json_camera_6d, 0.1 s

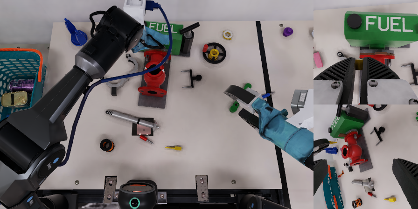R 198 -2 535, -45 -48 75, 56 50 66, 93. L -43 -183 634, 9 -20 97, 99 9 -7, 11. Camera 709, -1 -28 -96
{"right": {"position": [0.198, -0.002, 0.535], "rotation": [0.694, -0.719, -0.046, 0.564, 0.502, 0.655], "gripper": 0.093}, "left": {"position": [-0.043, -0.183, 0.634], "rotation": [0.077, -0.974, -0.212, 0.993, 0.094, -0.074], "gripper": 0.011}}

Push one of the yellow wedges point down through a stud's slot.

{"right": {"position": [0.198, -0.002, 0.535], "rotation": [0.692, -0.720, -0.046, 0.565, 0.502, 0.655], "gripper": 0.093}, "left": {"position": [-0.035, -0.177, 0.649], "rotation": [0.103, -0.970, -0.219, 0.992, 0.117, -0.052], "gripper": 0.000}}
